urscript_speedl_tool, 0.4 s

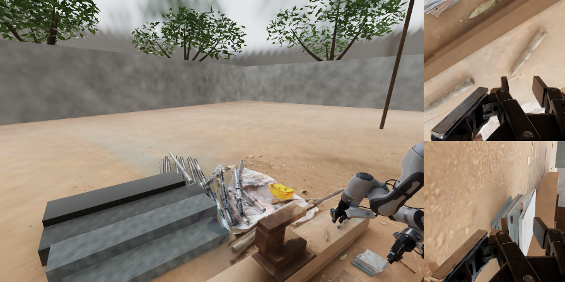R 977 923 861, -84 41 -36, -37 -91 -17, 36. L 733 769 980, -8 97 25, -100 -7 -3, 36. Camera 981, 0 28 96, 100 0 0

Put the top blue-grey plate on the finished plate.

speedl(in_tool([-0.004, 0.005, 0.017, 0.01, 0.00, 0.00]), a=5) # right
rq_move(151) # right
speedl(in_tool([0.000, 0.000, -0.001, 0.00, 0.00, 0.00]), a=5) # left
rq_move(151) # left
